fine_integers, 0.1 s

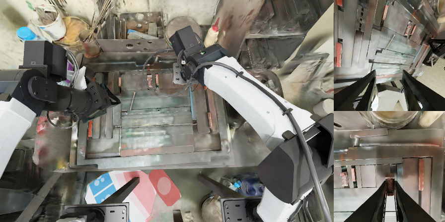R 470 -57 68, 37 1 -93, -1 -100 -1, 18. L 338 189 148, 15 -40 -91, 35 -84 42, 56. Camera 194 29 605, 26 -2 -97, -4 -100 1
46994,-5663,6837,-30736,163,-5957,1850,33791,18852,14818,26557,5242,998,5615

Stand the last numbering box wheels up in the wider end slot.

46803,-6035,5750,-30805,-408,-5652,0,31754,22378,15256,29603,1895,4646,5668
